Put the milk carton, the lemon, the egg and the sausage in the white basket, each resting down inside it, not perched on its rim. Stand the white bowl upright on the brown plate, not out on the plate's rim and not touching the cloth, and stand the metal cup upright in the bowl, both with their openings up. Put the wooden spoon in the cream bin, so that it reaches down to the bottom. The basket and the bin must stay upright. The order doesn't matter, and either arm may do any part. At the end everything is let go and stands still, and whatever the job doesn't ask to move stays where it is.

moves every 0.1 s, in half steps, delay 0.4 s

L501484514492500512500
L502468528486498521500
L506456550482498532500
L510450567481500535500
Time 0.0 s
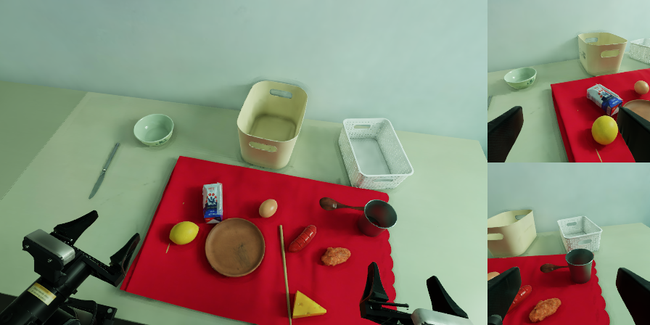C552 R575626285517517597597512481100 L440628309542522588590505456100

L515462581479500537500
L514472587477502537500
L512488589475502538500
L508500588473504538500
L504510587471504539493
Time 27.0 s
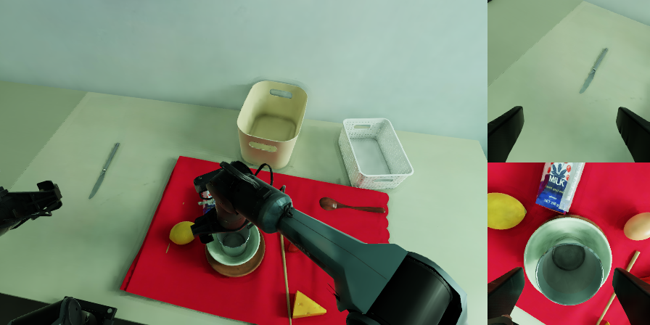C552 R497645315495599513591499541092 L395621320471567568592499540099

R470482494503450505495
R468486494503450505495
R465492497503450504494
R463500498503450504500
R461508498502450502495
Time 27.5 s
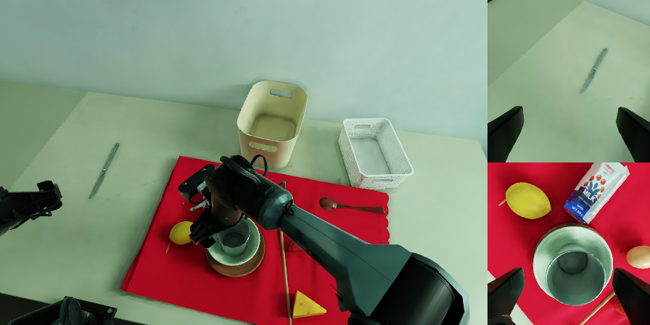C552 R492641315488598513570499572091 L395621320471567568592499540099

R459512498502450502500
R455516501503450504495
R456518503503450504500
R454524504503450504494
R452526506503450504495
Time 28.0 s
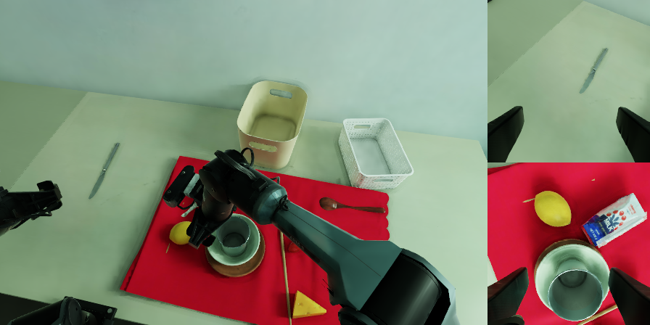C552 R486640317483598512545497589083 L395621320471567568592499540099

R452532506505448503500
R456532505505450503500
R467524501502464502500
R471520500502470502500
R473518497500472502500
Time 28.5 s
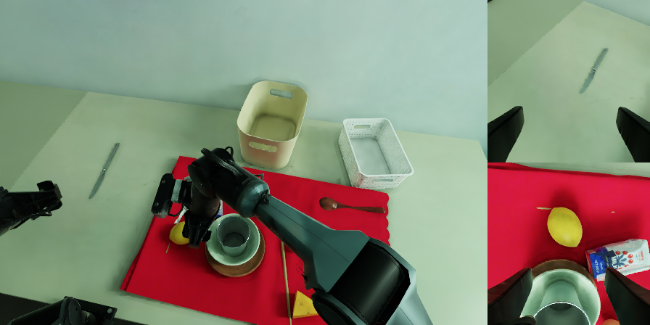C552 R476645319478597508508494599075 L395621320471567568592499540099

R477518497500470502500
R482516493498478502500
R486514493500480502500
R489514494500480500500
R487516495500478500500
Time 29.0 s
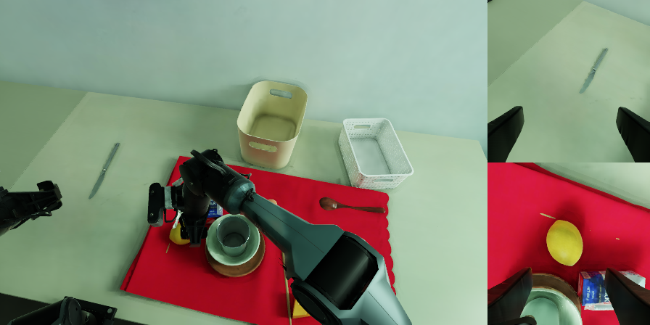C552 R471650321476597506485491598075 L395621320471567568592499540099

R487518495500478500500
R488516492500480500500
R490510492498486500500
R492506491496492503500
R494502491
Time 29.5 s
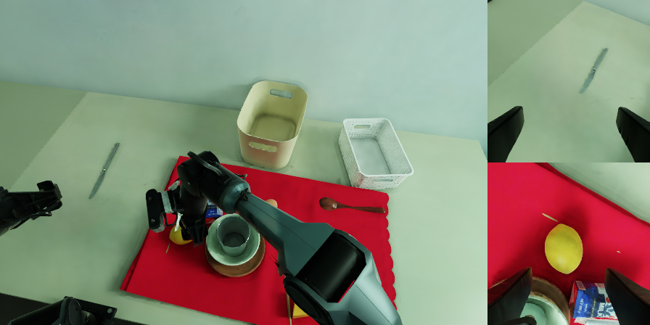C552 R470652321476597504473489596075 L395621320471567568592499540099

R494502491
R496502491
R496502491
R498502492
R499504494
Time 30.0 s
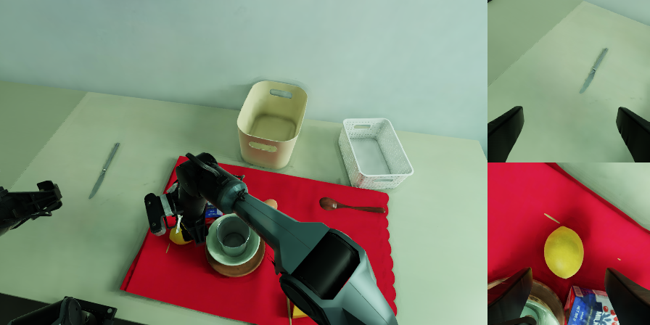C552 R469654321476597503467488594075 L395621320471567568592499540099

R501504496
R502502498
R502502498
hold
R496528499502500491506
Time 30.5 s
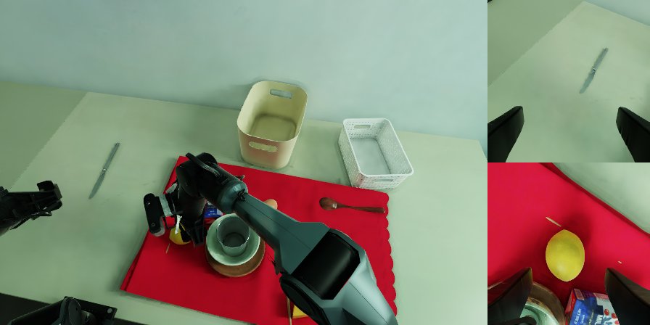C552 R468653321474597502467489594075 L395621320471567568592499540099

R487554497503498485506
R481574498503498487500
R481578506504500491500
R486548511505502497495
R489518515506502501495
R493496514507502503491
R493490516507502503491
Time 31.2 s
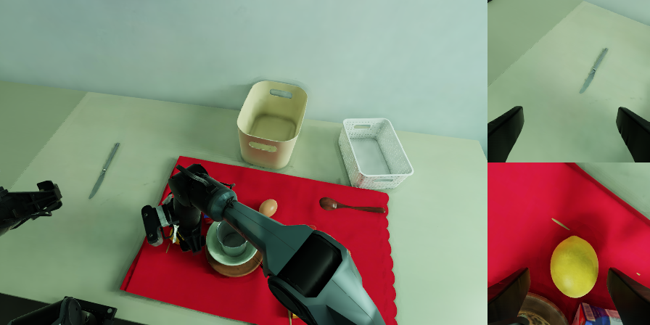C552 R466665318482598500463494593080 L395621320471567568592499540099

R493490516507502503491
R495490513507502503491
R496494511505502503491
R497496507502500502491
R499496504502500502491
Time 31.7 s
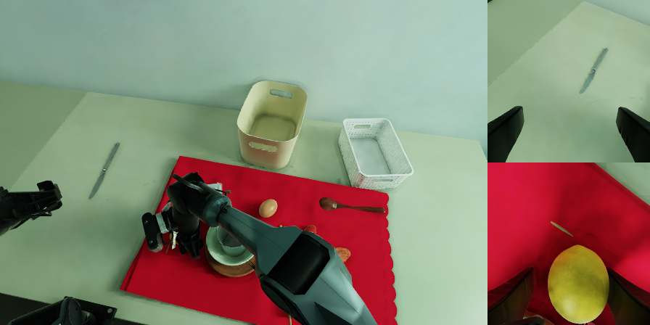C552 R465668318482598500464493593066 L395621320471567568592499540099

R498496502502500500491
R500498500500500500491
R500498500500500500495
R500498500500500500495
R500480498500500502495
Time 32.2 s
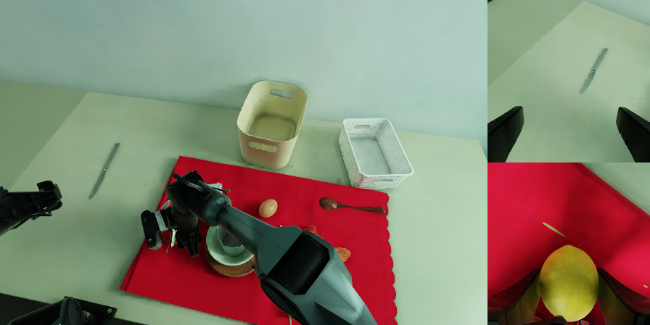C552 R465668319481598502464491593053 L395621320471567568592499540099

R502462498500500502506
R511422504505502505500
R521384512510506510500
R548380535515514511500
R575400558517524511500
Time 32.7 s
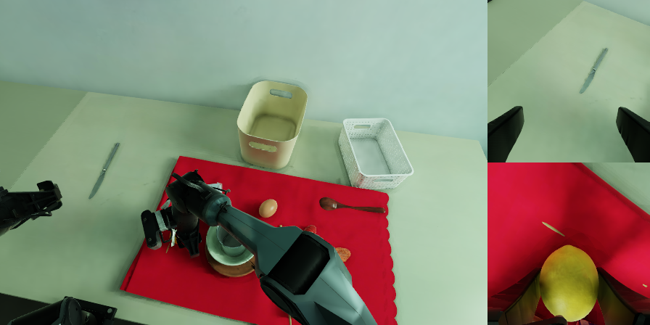C552 R465667320481598503465491593053 L395621320471567568592499540099

R587438564513526505500
R584462562511526504500
R575472554511522504500
R573474548511522504500
R573476548511522504500
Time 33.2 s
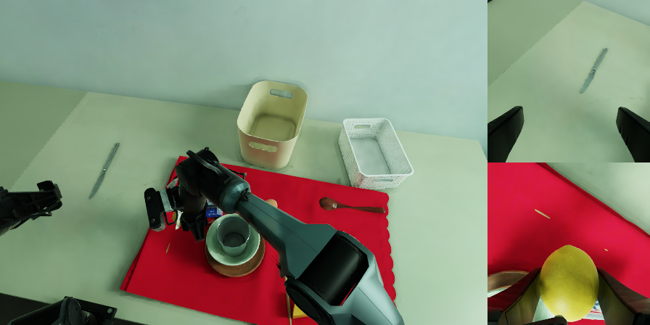C552 R474647327476596513474481595053 L395621320471567568592499540099

R573476548511522504500
R577476547511522504500
R579478545511522502500
R581478544511522502500
R581478544511522502500
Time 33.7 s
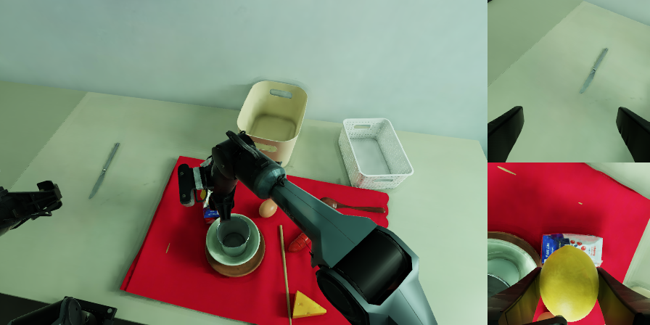C552 R489644337478595523489474596053 L395621320471567568592499540099

R582478542513522501500
R582478540513522501500
R581478538513522501500
R583478536513522501500
R583478536513522501500
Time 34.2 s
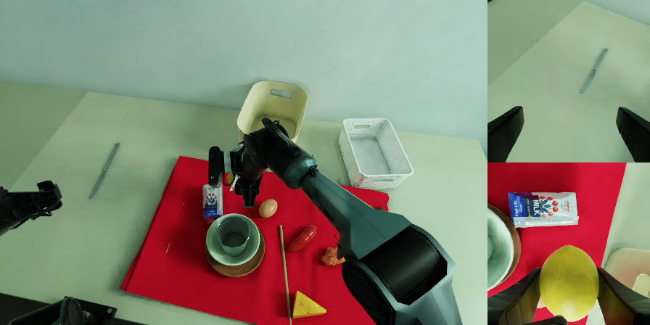C552 R505641346482593531503469595053 L395621320471567568592499540099

R585478537512522500500
R585478537512522500500
R585478535512522500500
R585478535512520500500
R585478535512520500500
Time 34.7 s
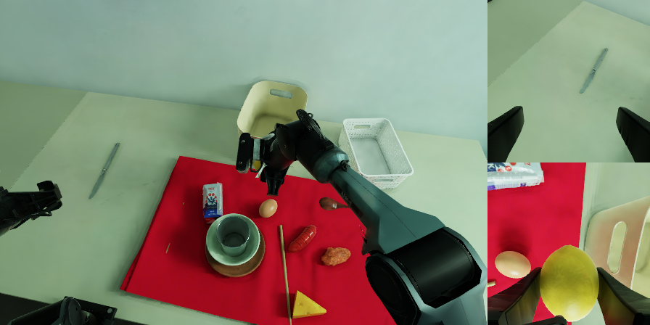C552 R522638353488591540517462591053 L395621320471567568592499540099

R583480536512520500500
R583480538512520500500
R584478542512520500500
R583478544514520499500
R581484546514520499500
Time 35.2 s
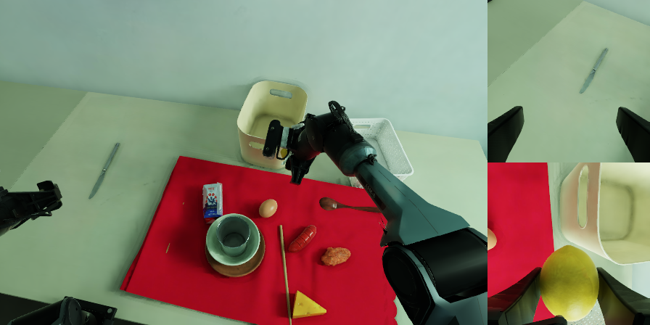C552 R539636360495589546529457585053 L395621320471567568592499540099

R581490546512520500500
R581492546510518500500
R583494546510518498500
R583494546512518498500
R583496544512518498500
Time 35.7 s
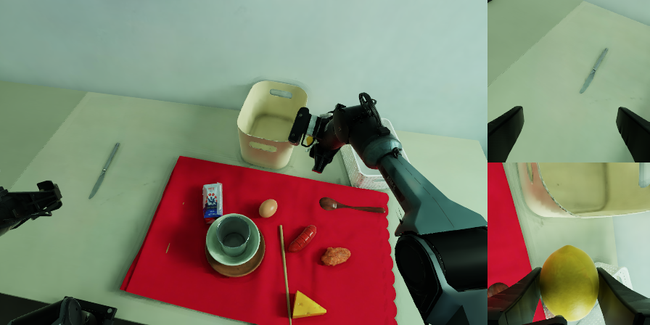C552 R555633368503585552540451578053 L395621320471567568592499540099

R585498544512518498500
R585500544512518498500
R582502542510516498500
R584506540509516496500
R584510540509516496500
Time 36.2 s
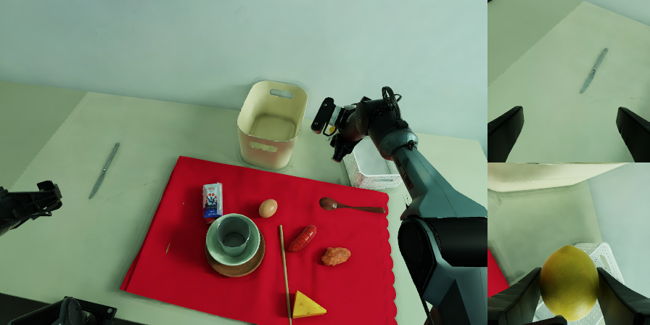C552 R572634376511582556548447570053 L395621320471567568592499540099

R583512538509516496500
R580520539510514498500
R578526539510514498500
R573530538509512496500
R561542538509510496500
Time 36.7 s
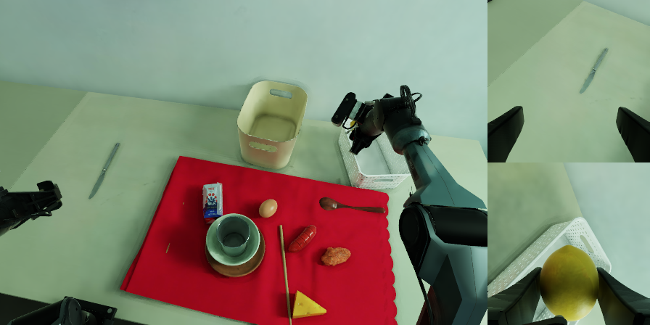C552 R587637383518580557554443563053 L395621320471567568592499540099

R549552539507508496500
R539556539508506498500
R527538529508504498500
R517530525506502499500
R511522524506502499500
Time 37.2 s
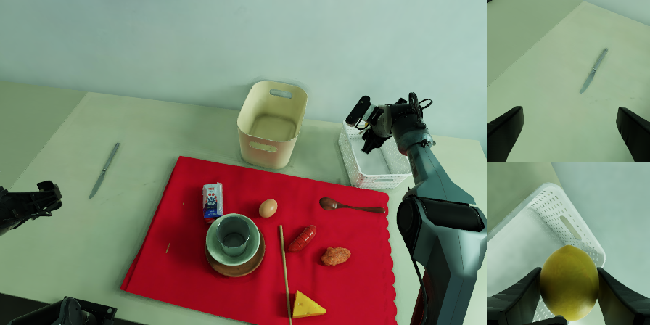C552 R602647390525578558558440556053 L395621320471567568592499540099

R509518523508502498500
R508518519506502501500
R506514517506500501500
R505510515
R505506515
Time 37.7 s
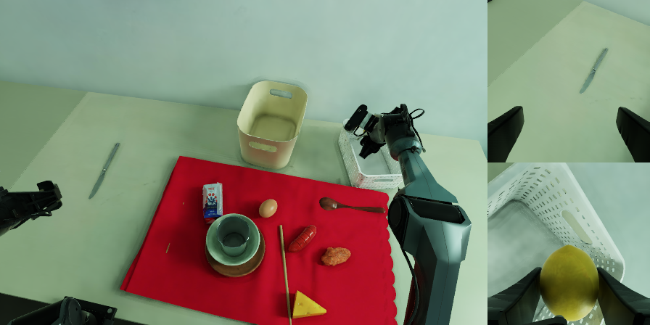C552 R604658394526578557558440555053 L395621320471567568592499540099

R507504515
R507504513
R507502513
R506498511
R506492509
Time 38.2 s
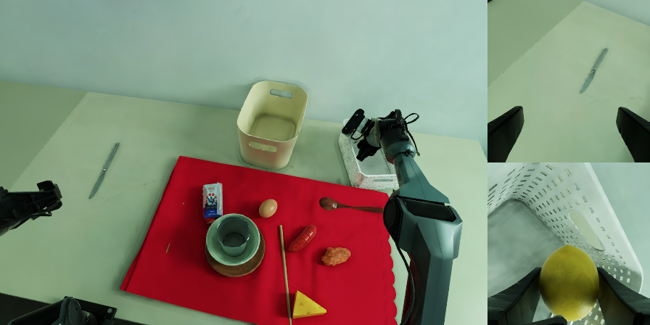C552 R605662396526577558558440554053 L395621320471567568592499540099

R506490507
R506488507
R506488507
R506488507
R505490505
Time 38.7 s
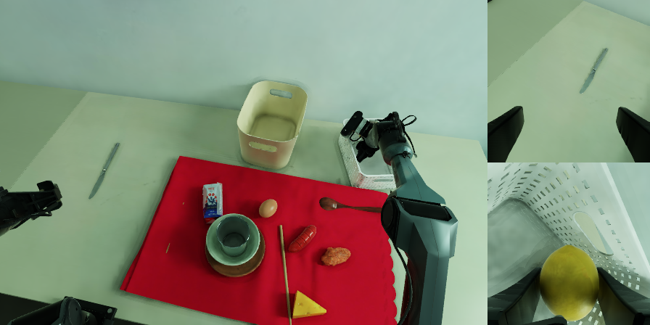C552 R605664397526577558558440554053 L395621320471567568592499540099

R505492503
R502496502
R500496502
hold
hold
hold
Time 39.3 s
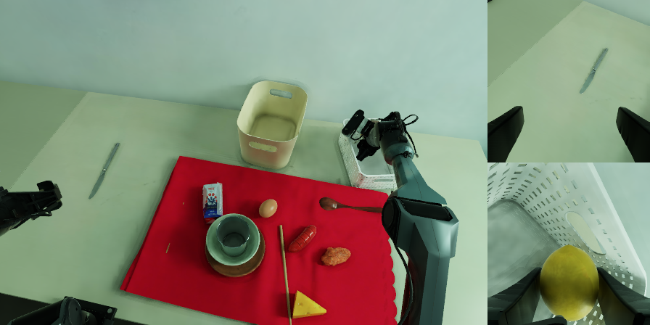C552 R606663397526576559558438553053 L395621320471567568592499540099

R498504498
hold
R498502498498500500514
R498502498498500500508
R499484486
R497470474
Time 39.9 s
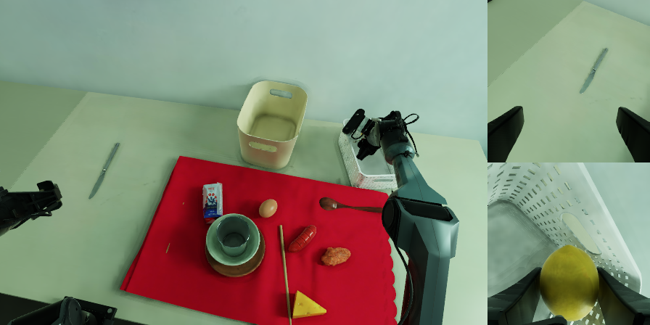C552 R606663398526576560558438553053 L395621320471567568592499540099

R495450458498504502500
R496434452
R493430446503508505500
R489434445504510507500
R478442443503514514500
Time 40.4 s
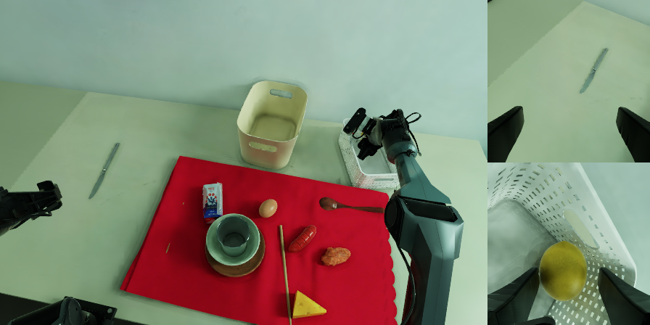C552 R605658395526576559558439553061 L395621320471567568592499540099

R468448443502518520500
R452462447501522526500
R434474448498524531500
R420492451495526536500
R415504452493526536500
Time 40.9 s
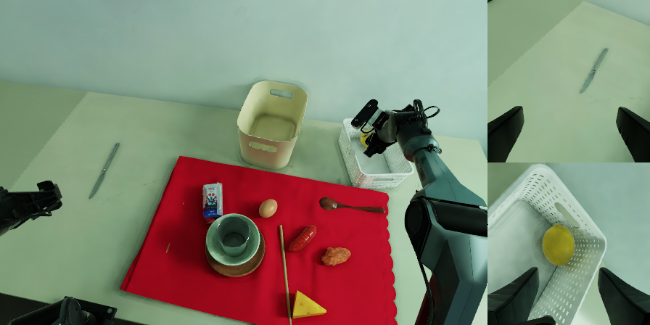C552 R603644385526576559565441548061 L395621320471567568592499540099

R415512452493528536500
R415516454491528535500
R415520454490528533500
R417522454488528533500
R418524452488530531505
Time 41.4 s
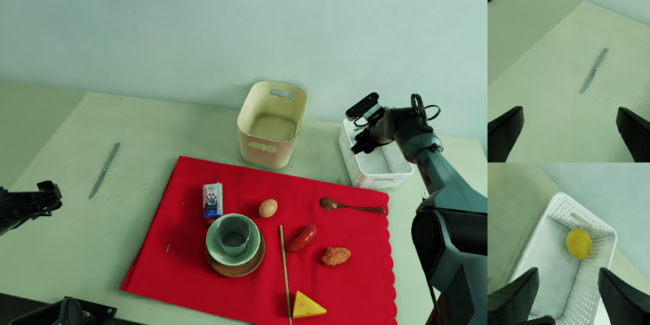C552 R591638377520580557582455534061 L395621320471567568592499540099

R420526449486530531505
R422526449486530530500
R423528446485530528500
R425528444485532526500
R427530442483532526500
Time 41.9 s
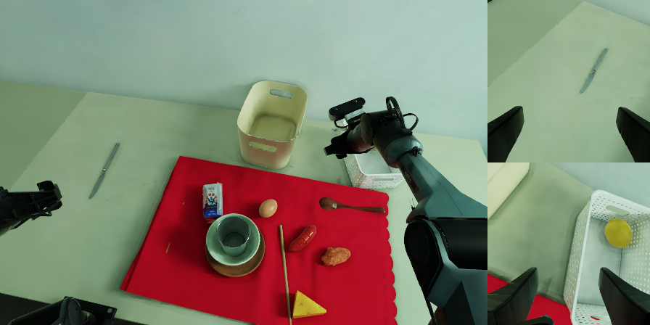C552 R572641369512586549596477516065 L395621320471567568592499540099

R428530439483534524505
R428530439483536524505
R428530439480536523500
R430530439480536521500
R430530439479538519500
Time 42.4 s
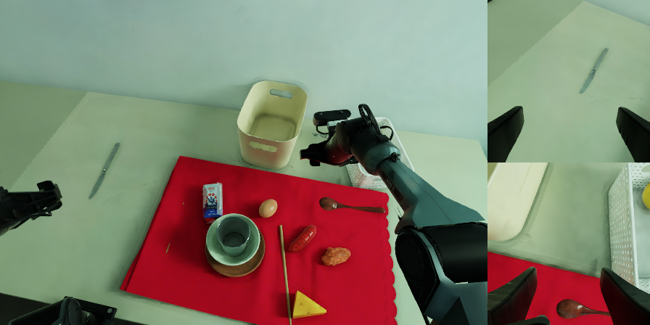C552 R557645360505591541600496496068 L395621320471567568592499540099

R430530439477540519500
R431530441477542517500
R431530441477542515500
R433532444476540511500
R443532451477536507500
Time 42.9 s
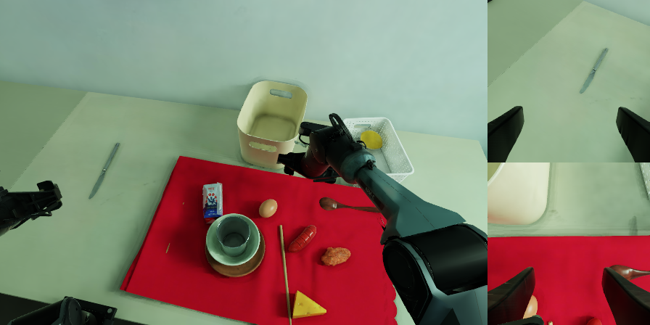C552 R542649350501595531595509471070 L395621320471567568592499540099

R453528459478530504500
R472522471484520503500
R478520474486516501500
R481520475488514500500
R483520477487514499500
